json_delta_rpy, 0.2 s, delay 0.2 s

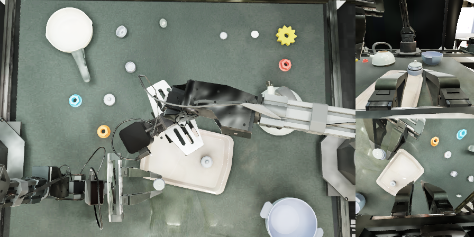R 70 19 125, -12 22 -97, 86 51 0, 16. L -55 40 95, 1 -100 8, -100 -1 0, 24. Camera 7 17 856, 11 -3 -99, 0 -100 3

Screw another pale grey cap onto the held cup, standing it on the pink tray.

{"right": {"position": {"x": 10.6, "y": 20.7, "z": -7.0}, "rotation": {"roll": 1.0, "pitch": 0.7, "yaw": -5.2}, "grip": 0.35}, "left": {"grip": 0.30}}
